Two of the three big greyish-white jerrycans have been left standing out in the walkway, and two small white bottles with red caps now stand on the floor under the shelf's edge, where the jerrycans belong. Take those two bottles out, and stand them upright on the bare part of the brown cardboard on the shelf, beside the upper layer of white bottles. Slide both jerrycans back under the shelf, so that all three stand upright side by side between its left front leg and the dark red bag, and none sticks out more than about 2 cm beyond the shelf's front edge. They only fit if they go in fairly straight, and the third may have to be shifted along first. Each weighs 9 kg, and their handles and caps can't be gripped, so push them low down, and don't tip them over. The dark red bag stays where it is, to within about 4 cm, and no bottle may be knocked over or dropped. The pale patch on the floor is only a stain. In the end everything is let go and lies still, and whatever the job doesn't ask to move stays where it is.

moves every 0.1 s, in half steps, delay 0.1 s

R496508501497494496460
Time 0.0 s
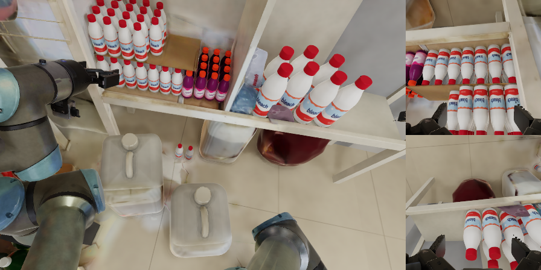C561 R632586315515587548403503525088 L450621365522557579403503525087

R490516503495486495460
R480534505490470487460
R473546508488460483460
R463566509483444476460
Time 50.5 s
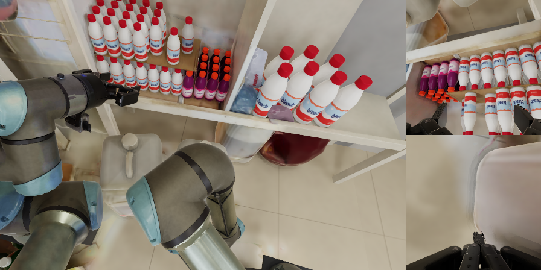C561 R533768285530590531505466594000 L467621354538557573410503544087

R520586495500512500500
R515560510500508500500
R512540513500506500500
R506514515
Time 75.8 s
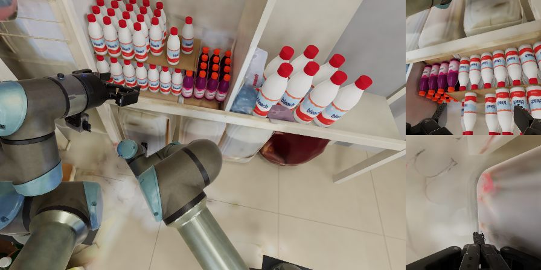C561 R464779370509594534520465591000 L467621354538557573410503544087

R505496520
R504496514
R503498508
R503498508
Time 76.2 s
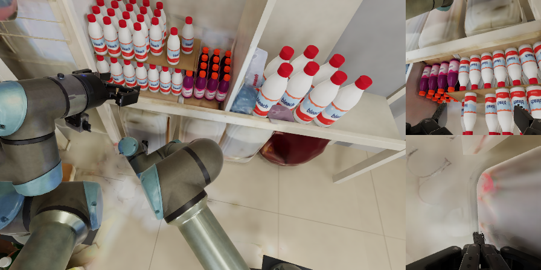C561 R464779371509594534520465591000 L467621354538557573410503544087

R503498508
R503498506
R503498506
R503498508
R501494492
R497492476
R490478439500502502540
R480466414502502502540
R479444388502500500540
R476432382502500500540
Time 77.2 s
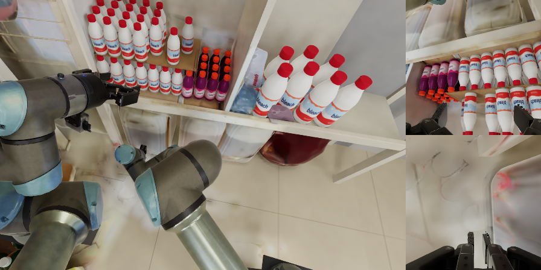C561 R462775357510594534522465591026 L467621354538557573410503544087

R480428396500500500540
R483436418500500502540
R489452447500500502536
R491464463500500502523
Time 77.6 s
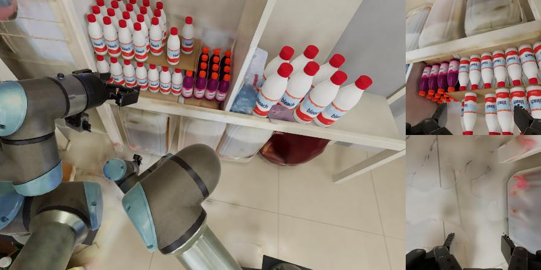C561 R460763340509594534521465591077 L467621354538557573410503544087

R494480487502500500511
R497490494
hold
hold
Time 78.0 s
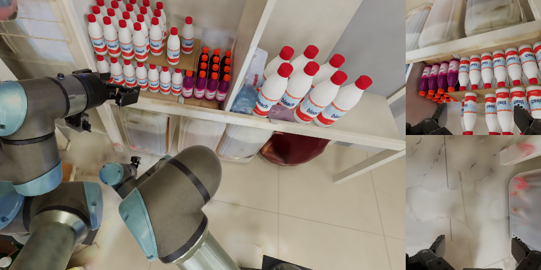C561 R459761338510593535521464591088 L467621354538557573410503544087

hold
hold
hold
hold
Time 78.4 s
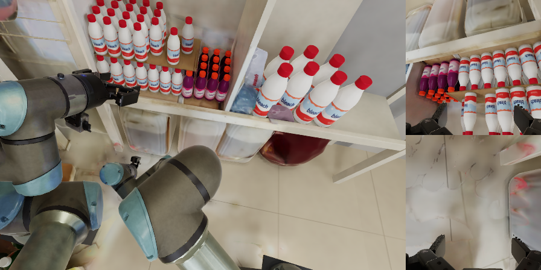C561 R459761338510593535521464591088 L467621354538557573410503544087

hold
hold
hold
hold
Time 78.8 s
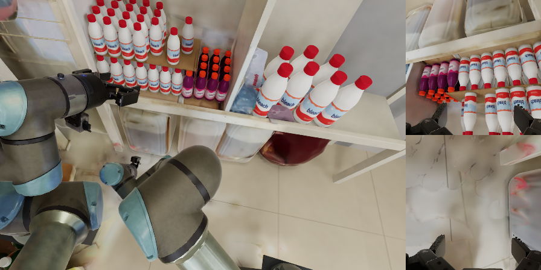C561 R459761338510593535521464591088 L467621354538557573410503544087

hold
hold
hold
hold
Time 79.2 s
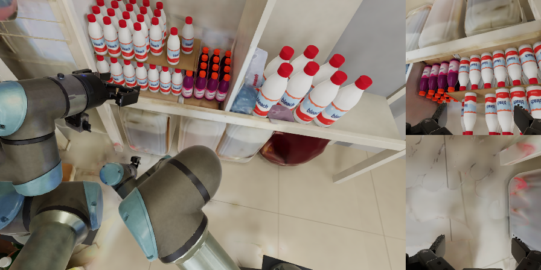C561 R459761338509593535521464591088 L467621354538557573410503544087

done
